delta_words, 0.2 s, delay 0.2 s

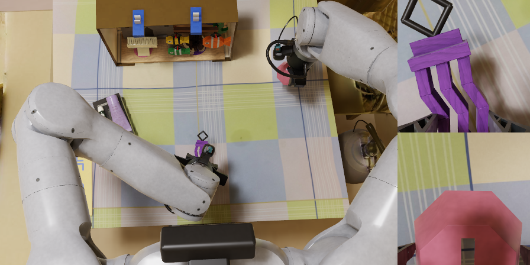R 248 1014 392, -4 100 1, 7 -1 100, 65. L 4 1052 152, 4 92 40, 93 11 -35, 30. Camera 1116, 0 98 22, 100 0 0

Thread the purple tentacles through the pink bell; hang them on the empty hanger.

R left 19 up 11 near 4 tipleft 1 close 10 L right 1 up 3 away 14 tipaway 5 cw 1 close 30
